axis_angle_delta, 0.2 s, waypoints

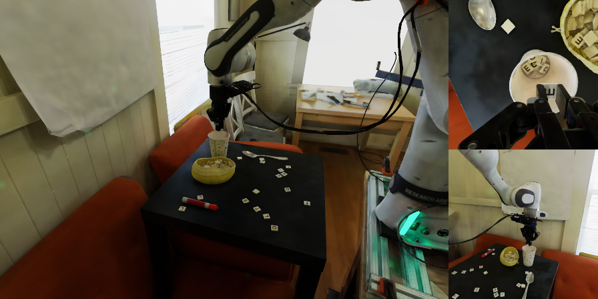R 638 -116 149, -1 1 -100, 11 99 1, 17. Camera 206 666 520, 41 -78 -47, -88 -47 1

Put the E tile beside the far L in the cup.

position: 0.4 -0.1 -0.6; rotation: -0.97 -0.25 -0.03 0.5; gripper: 0.0
